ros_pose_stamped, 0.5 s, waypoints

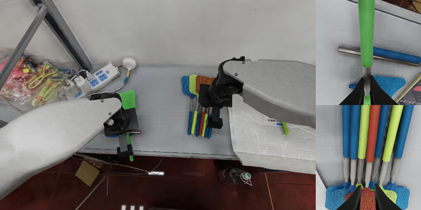R 630 -2 69, 14 -2 -99, 10 99 0, 18. L 531 292 56, 14 5 -99, -30 96 0, 8. Base. Head 0 58. Camera 373 155 572, 43 5 -90, 7 -100 -2
right_pose: {position: {x: 0.6297, y: -0.0022, z: 0.0687}, orientation: {x: 0.051, y: 0.996, z: -0.005, w: 0.068}}
right_gripper: {position: 0.0178}
left_pose: {position: {x: 0.5309, y: 0.2919, z: 0.0559}, orientation: {x: -0.149, y: 0.986, z: 0.013, w: 0.075}}
left_gripper: {position: 0.0080}
base: {forward: 0.0000, left: 0.0000, turn_left: 0.000}
head: {pan: 0.000, tilt: 1.004}

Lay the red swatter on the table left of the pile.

right_pose: {position: {x: 0.6334, y: 0.0020, z: 0.0527}, orientation: {x: 0.063, y: 0.996, z: -0.006, w: 0.068}}
right_gripper: {position: 0.0174}
left_pose: {position: {x: 0.5306, y: 0.2920, z: 0.0559}, orientation: {x: -0.150, y: 0.986, z: 0.013, w: 0.075}}
left_gripper: {position: 0.0000}
